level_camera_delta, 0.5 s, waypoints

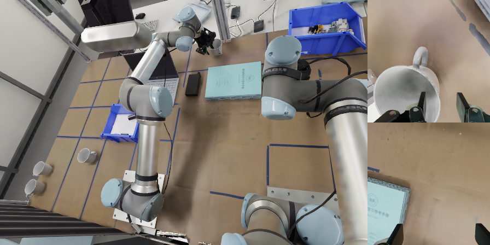R 105 691 422, -2 98 22, 8 22 -97, 88. L -139 855 910, 17 97 15, -70 23 -68, 42. Camera 927, -30 84 44, 94 34 0

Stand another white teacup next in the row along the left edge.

R500500500 L502506501500500500501
